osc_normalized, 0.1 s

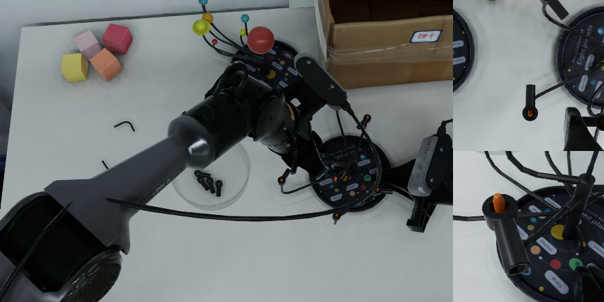R 355 -159 16, 31 79 -52, 93 -36 0, 0. L 379 -38 98, 20 -28 -94, -81 -59 0, 24. Camera 20 -23 884, 40 11 -91, 2 -99 -11

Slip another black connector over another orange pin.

[0.002, 0.000, 0.001, 0.000, 0.000, 0.000, 1.00, 0.000, 0.000, 0.000, 0.000, 0.000, 0.000, 1.00]
